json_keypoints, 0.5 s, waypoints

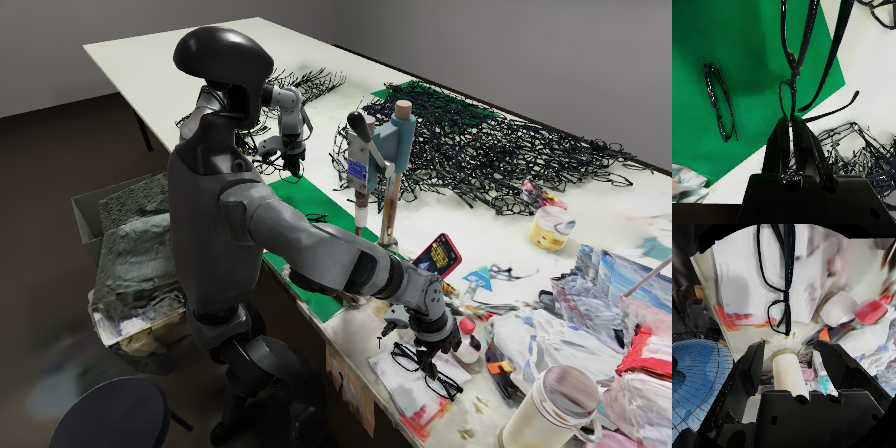R 181 -401 78, 21 -29 -93, 97 18 17, 59. L 255 216 99, 11 20 -97, 57 79 23, 4. Camera -157 -570 665, 43 62 -65, 82 -57 0
{"right": {"points": [155.2, -366.4, 190.5, 142.5, -408.0, 71.9, 218.9, -394.0, 84.9]}, "left": {"points": [242.1, 191.6, 215.7, 262.0, 225.4, 101.7, 248.4, 206.7, 96.3]}}

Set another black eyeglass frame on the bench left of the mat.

{"right": {"points": [155.3, -366.5, 190.4, 142.1, -408.2, 71.8, 219.4, -394.1, 85.0]}, "left": {"points": [260.7, 282.5, 176.3, 297.3, 339.1, 76.5, 290.5, 322.9, 66.9]}}
